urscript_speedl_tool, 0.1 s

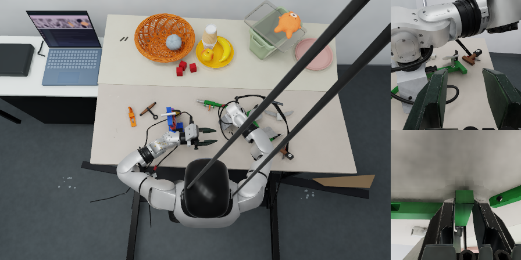R 223 1028 401, 43 87 24, -49 0 87, 16. L 78 892 268, 100 2 9, 9 -2 -100, 34. Camera 1046, 1 95 31, 100 -1 0

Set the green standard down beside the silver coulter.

speedl(in_tool([0.012, 0.002, 0.010, 0.00, 0.00, 0.00]), a=5) # right
rq_move(255) # right
speedl(in_tool([-0.003, 0.002, 0.000, 0.00, 0.00, 0.00]), a=5) # left
rq_move(145) # left
